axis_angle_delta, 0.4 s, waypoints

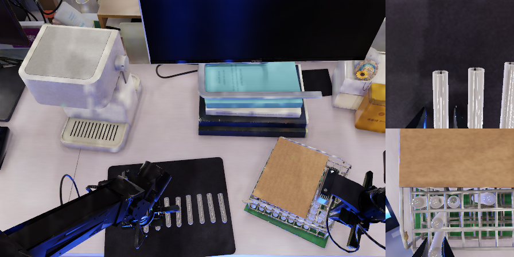R 287 -268 94, 17 41 -90, 91 -42 -2, 10. L 304 151 16, 24 5 -97, 13 -99 -2, 21. Camera 3 -1 866, 54 4 -84, 2 -100 -4

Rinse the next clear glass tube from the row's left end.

right position: 0.1 0.0 -0.7; rotation: -0.13 -0.88 -0.45 0.1; gripper: 2.5
left position: 0.2 -0.1 -0.3; rotation: -0.87 -0.09 -0.48 0.3; gripper: 0.4
